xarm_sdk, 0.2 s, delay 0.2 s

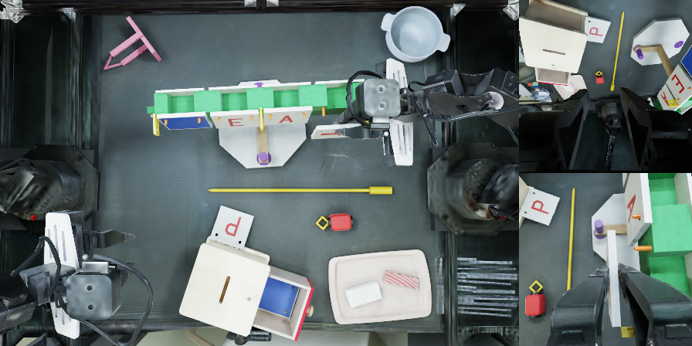R 103 -134 261, -6 70 -71, 100 5 -4, 7. L -90 189 322, 10 -52 -85, 99 4 10, 32. Camera 4 -9 862, 4 1 -100, 0 -100 -1
right.set_servo_cartesian([102.5, -133.7, 260.6, -176.6, -44.3, 90.4])
right.set_gripper_position(95)
left.set_servo_cartesian([-89.5, 189.2, 322.2, 173.4, 31.7, 88.6])
left.set_gripper_position(442)

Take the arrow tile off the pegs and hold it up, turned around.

right.set_servo_cartesian([61.2, -116.5, 276.4, -153.6, -43.0, 63.8])
right.set_gripper_position(0)
left.set_servo_cartesian([-86.5, 88.1, 363.3, 177.6, 54.6, 110.0])
left.set_gripper_position(439)
